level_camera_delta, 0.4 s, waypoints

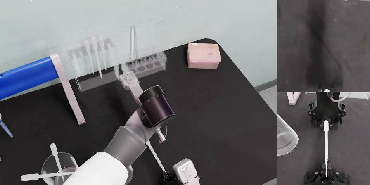R 84 778 236, -42 52 74, 87 0 49, 3. L 18 767 353, -10 98 18, 88 0 48, 23. Camera 796, 0 83 56, 100 0 0

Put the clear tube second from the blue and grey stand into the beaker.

R500500500500500500497 L501501500500500500477
